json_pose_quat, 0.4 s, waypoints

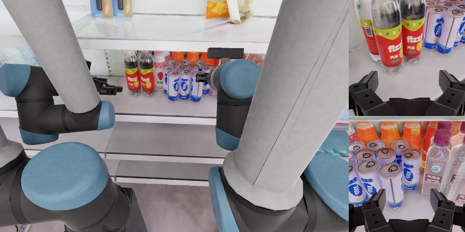R 402 -72 169, 85 3 -52, 3 -100 0, 60. L 393 290 133, 72 -47 -51, -55 -84 0, 80. Camera -151 39 501, 73 3 -69, 5 -100 1
{"right": {"position": [0.402, -0.072, 0.169], "rotation": [0.009, -0.871, -0.011, -0.490], "gripper": 0.060}, "left": {"position": [0.393, 0.290, 0.133], "rotation": [0.141, 0.832, -0.249, 0.475], "gripper": 0.080}}

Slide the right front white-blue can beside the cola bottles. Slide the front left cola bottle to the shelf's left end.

{"right": {"position": [0.445, -0.059, 0.127], "rotation": [0.117, -0.823, -0.177, -0.527]}, "left": {"position": [0.497, 0.273, 0.120], "rotation": [0.180, 0.770, -0.247, 0.561]}}
